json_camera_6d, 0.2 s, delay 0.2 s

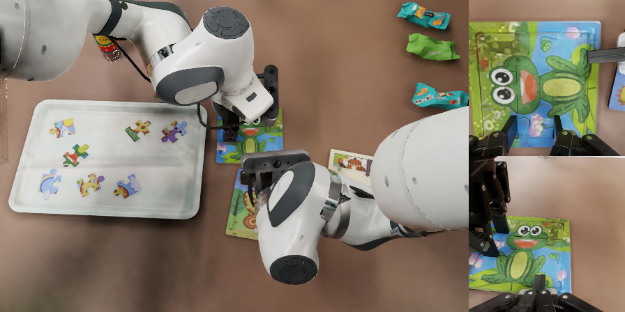R 71 9 924, -4 -44 90, 100 -7 2, 0. L -6 -56 956, 2 42 91, -2 91 -42, 45. Camera 861, -1 -42 -91
{"right": {"position": [0.071, 0.009, 0.924], "rotation": [-0.054, -0.894, -0.445, 0.998, -0.068, 0.016], "gripper": 0.000}, "left": {"position": [-0.006, -0.056, 0.956], "rotation": [1.000, 0.013, -0.024, -0.022, 0.905, -0.424], "gripper": 0.045}}

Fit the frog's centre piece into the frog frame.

{"right": {"position": [0.072, 0.020, 0.938], "rotation": [-0.060, -0.907, -0.417, 0.997, -0.071, 0.011], "gripper": 0.000}, "left": {"position": [-0.022, -0.061, 0.940], "rotation": [1.000, -0.008, -0.014, 0.002, 0.905, -0.426], "gripper": 0.054}}
